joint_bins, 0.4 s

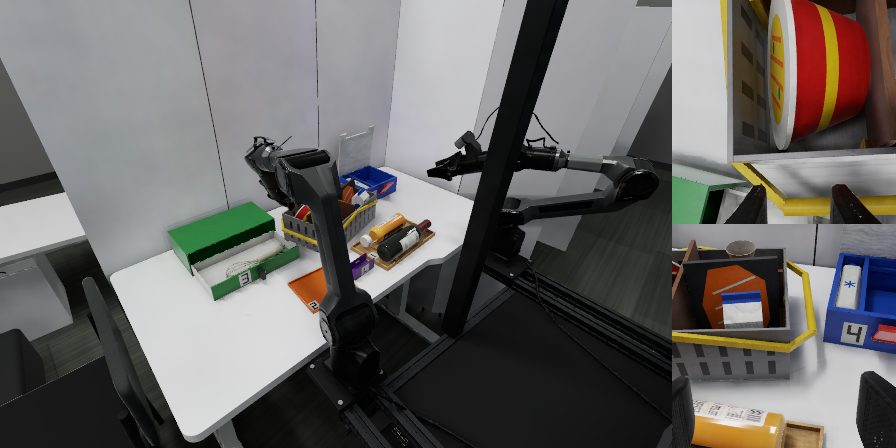R joints 19 28 -17 -5 16 5, 215 -244 249, 89 26 -38, 28 -96 -2, 65. L joints -11 113 -91 -29 53 83, 453 137 165, 27 -44 -86, -96 -23 -18, 24. Camera -306 599 662, 64 -55 -54, -65 -76 0

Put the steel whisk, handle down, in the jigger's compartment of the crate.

128 128 128 128 128 128 167 148 126 133 145 143 139 65
